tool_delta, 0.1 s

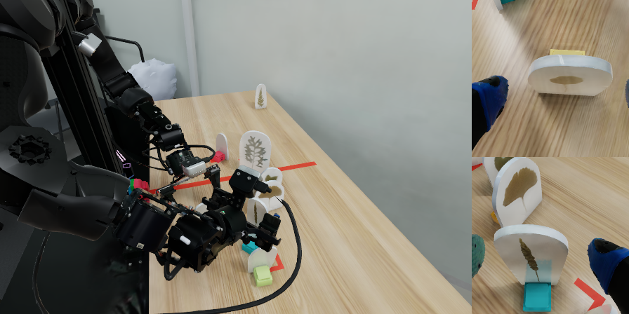R 46 401 361, 52 46 72, 81 -1 -58, 71. L -82 469 421, 44 67 -60, -82 2 -58, 82. Camera 526, 0 59 80, 100 0 0

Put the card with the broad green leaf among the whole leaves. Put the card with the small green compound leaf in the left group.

R511495477499499502501 L497493472501500499499
